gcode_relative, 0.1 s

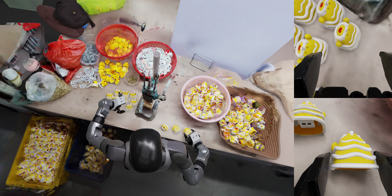R 123 -280 26, 76 29 -58, 43 -90 11, 49. L 296 146 77, 14 -53 -84, -97 -26 1, 65. Camera -37 6 1113, 35 -2 -94, -3 -100 1

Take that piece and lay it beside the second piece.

T1 G91 G1 X0.7 Y-0.1 Z0.6 A0.0 B0.0 C0.0 S66.0
T2 G91 G1 X0.6 Y-5.0 Z-8.0 A0.0 B0.0 C0.0 S64.2
